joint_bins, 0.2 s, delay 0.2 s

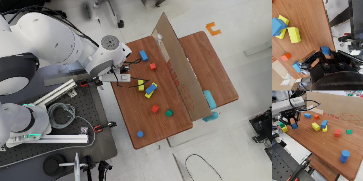R joints 10 27 5 -138 -6 164 -51, 468 131 43, 0 -1 -100, -95 31 0, 30. Camera 447 -238 1029, 8 24 -97, 95 -31 0

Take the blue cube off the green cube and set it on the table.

128 131 128 129 127 130 129 1
